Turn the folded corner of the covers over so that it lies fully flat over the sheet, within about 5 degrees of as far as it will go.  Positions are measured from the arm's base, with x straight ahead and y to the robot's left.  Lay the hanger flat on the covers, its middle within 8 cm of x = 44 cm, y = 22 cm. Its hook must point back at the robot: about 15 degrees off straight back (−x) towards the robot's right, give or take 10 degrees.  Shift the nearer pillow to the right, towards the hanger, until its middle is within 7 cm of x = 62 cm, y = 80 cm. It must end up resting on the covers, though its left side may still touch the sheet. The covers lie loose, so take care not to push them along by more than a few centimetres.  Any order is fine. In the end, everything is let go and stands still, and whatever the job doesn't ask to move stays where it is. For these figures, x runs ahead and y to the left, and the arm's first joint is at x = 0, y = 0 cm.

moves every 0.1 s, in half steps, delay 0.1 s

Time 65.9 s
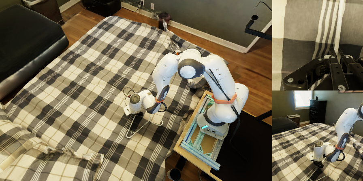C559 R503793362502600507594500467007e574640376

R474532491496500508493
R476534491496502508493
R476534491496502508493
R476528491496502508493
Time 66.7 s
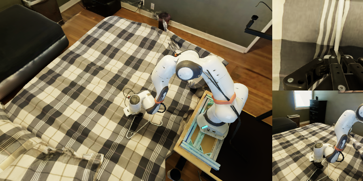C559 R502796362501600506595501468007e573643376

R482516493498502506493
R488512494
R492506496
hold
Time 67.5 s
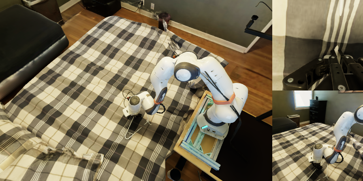C559 R499799361498600505594503467007e571646376

R504498500
R504498500
R504498500
R504498500
R504498500
R504498500500500500528
R504498500500500500528
R504498500500500500527
R504498500500500498517
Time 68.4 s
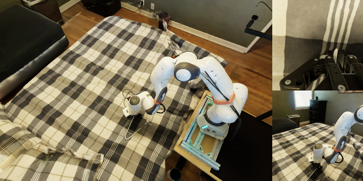C559 R499799361498600505594504467022e571646376

R504498500500500498507
R502498500
hold
hold
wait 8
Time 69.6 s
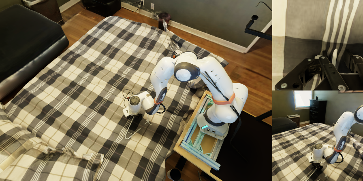C559 R500799361498600505594503467034e571646376

hold
hold
hold
hold
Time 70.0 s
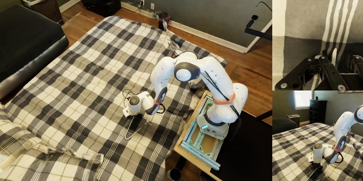C559 R500799360499600505594503466034e571645376

hold
R502472500
R502444500
R502416502
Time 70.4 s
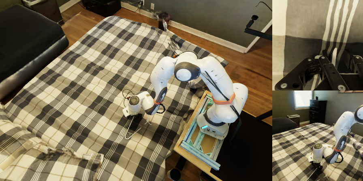C559 R499797360499600505594503467034e572644376

R504396504
R502384490502500504500
R499380474
R488408450505496518507
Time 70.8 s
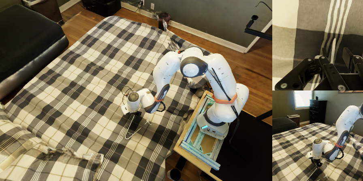C559 R498784359498600505594504466034e576636375

R478438431507494532507
R480468441507496532505
R476490433507496534505
R466498429505496536506
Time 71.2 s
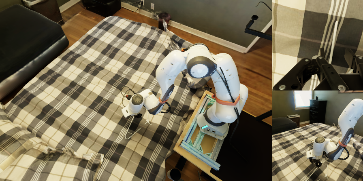C559 R495774351487599508594515470041e578627368

R458498425505496538506
R453498417505496540506
R445496412503496542506
R443496414503496542500
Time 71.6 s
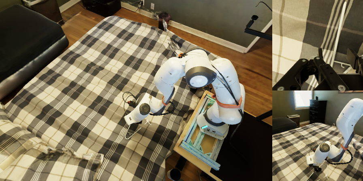C559 R491774340470595511591532475051e574626357

R441500412501494542505
R441506412501494540505
R441512418501496538500
R441518412501496538506
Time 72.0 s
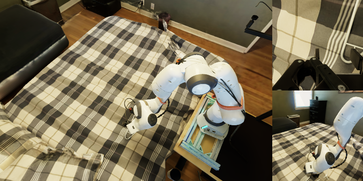C559 R485771328451586514584551480059e572627349

R441522406499496538506
R445524408499494536500
R445524404499494536505
R443524402499492538505
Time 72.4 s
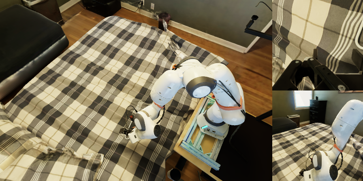C559 R479771316436575515574566485065e569630346

R445524404497492538505
R445524400497492538506
R445526400497492538506
R447526402497492536505
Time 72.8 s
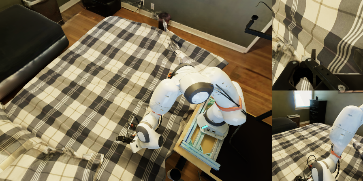C559 R472771304423561516561579491073e565635340

R447526400497490536506
R447528400497490536506
R449528404497490534506
R462530425495492526500e476566441
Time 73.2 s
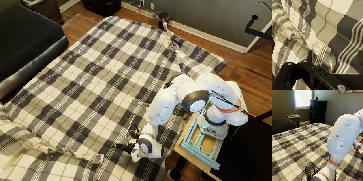C559 R466770291412546515546589496081e562641333

R466532435495492522505e482562443
R468530443495492520505
R468526447495492520505
R472528451495492518500
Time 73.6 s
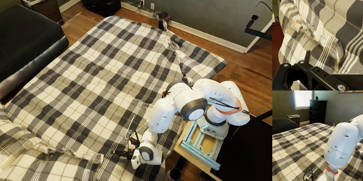C559 R462770283408536514536593499087e560647326

R477530457492492514500e492546450
R479532463492492512500e496542450
R481528465492492512500
R483526465494492512500
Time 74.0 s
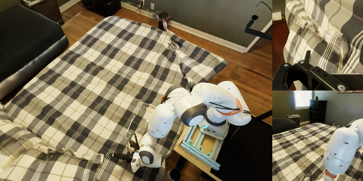C559 R460771279406530513530595500087e560650321

R485528466494494510500
R487530470494494508500e499538458
R489532476494494506500e499534464
R493530480492494506500
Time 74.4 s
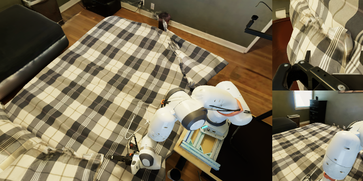C559 R458770276404526512527596501087e560652317

R495530482492496502500
R498530486492496502500
R498530488492496502500
R498532490492496500500
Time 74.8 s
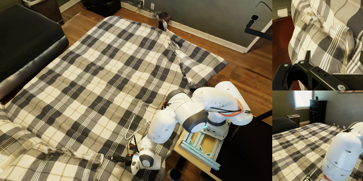C559 R458770275404525511525597501087e560652315

R498528488494496500500
R498520488
R496512490
R496504494
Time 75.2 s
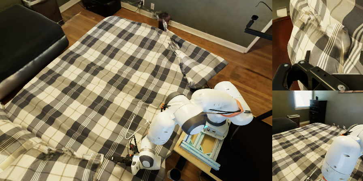C559 R458774274404525510525597498087e560655314

R498498498
hold
hold
hold
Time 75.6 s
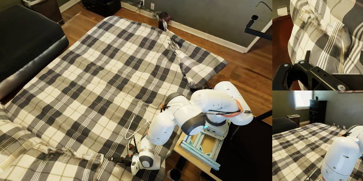C559 R457774274403524509524597498087e560656314

R502498502
R502496502
R502496502
R502494502
